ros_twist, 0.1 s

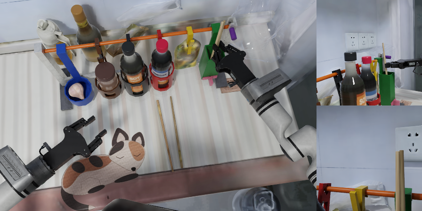R 564 -75 200, 74 67 -9, 67 -74 -2, 13. L 269 194 208, 81 -57 -13, -58 -81 -4, 39. Camera 137 6 892, 31 7 -95, 21 -98 0

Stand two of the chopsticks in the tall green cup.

right_twist: {linear: {x: -0.003, y: -0.006, z: -0.021}, angular: {x: -0.01, y: 0.02, z: 0.04}}
right_gripper: {position: 0.028}
left_twist: {linear: {x: 0.000, y: 0.000, z: 0.000}, angular: {x: 0.00, y: 0.00, z: 0.00}}
left_gripper: {position: 0.040}
